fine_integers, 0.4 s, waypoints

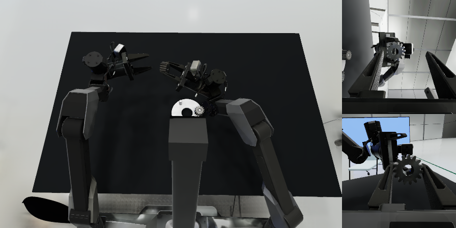R 494 72 225, 31 89 32, 95 -31 -6, 42. L 510 141 236, 24 -97 4, 3 5 100, 64. Camera 19 33 923, 39 2 -92, 2 -100 -2
49353,7192,22519,-11787,-7857,-15748,4207,51027,14119,23571,15131,2211,1607,6351

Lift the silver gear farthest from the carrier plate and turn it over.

49881,8556,23393,-10708,-7598,-16132,2763,51027,14119,23571,15131,2196,1597,6282
